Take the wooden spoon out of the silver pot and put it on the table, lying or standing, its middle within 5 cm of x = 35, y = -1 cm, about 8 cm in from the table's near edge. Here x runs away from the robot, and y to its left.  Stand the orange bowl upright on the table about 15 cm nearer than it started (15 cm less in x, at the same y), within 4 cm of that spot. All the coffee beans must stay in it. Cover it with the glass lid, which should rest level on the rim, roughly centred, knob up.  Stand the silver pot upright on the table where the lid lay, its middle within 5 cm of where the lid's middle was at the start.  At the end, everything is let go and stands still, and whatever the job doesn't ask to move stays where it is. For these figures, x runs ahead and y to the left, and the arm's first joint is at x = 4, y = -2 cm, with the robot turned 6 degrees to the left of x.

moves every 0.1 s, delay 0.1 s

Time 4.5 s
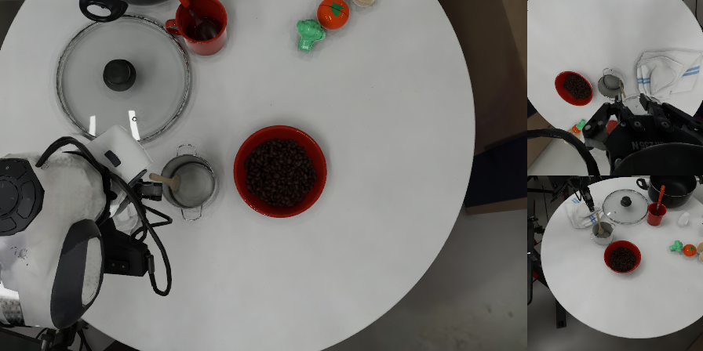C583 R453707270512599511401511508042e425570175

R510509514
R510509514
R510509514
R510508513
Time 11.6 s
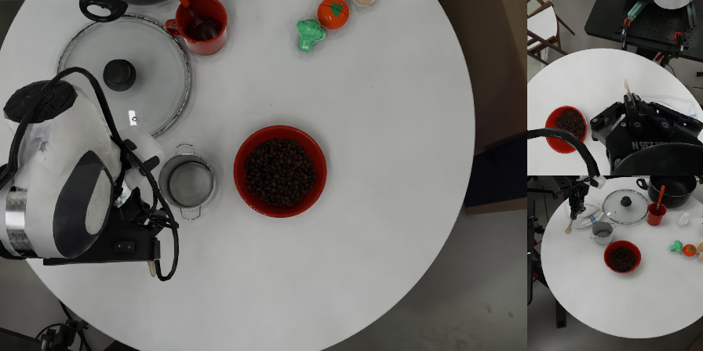C583 R454712247510589455401510498004e428575187

R492521472471498501496
R491521472471498501496
R491521472471498501496
R491523472472498501496
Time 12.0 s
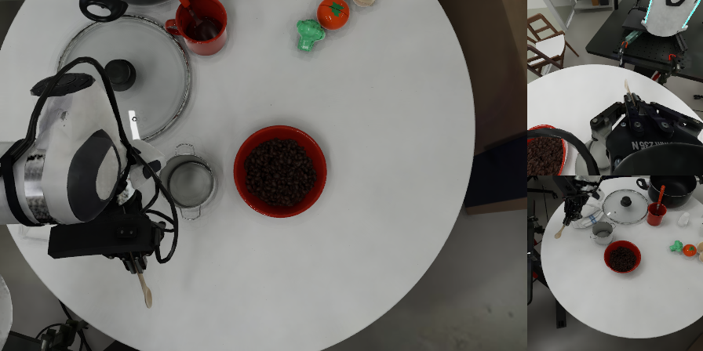C583 R451719237509573432400506493004e431583200

R491525473472499501496
R493527478475499500496
R496526485478499500496
R498522490482499499496
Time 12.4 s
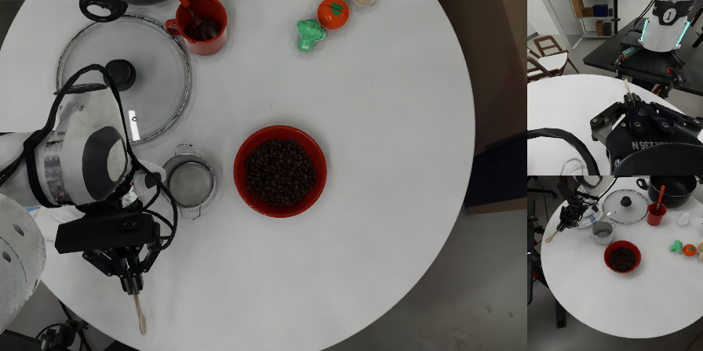C583 R448728228509555417400502491004e432595212

R499512496487500499496
R501508500491500499496
R501504502493500498496
R502503502494500498496
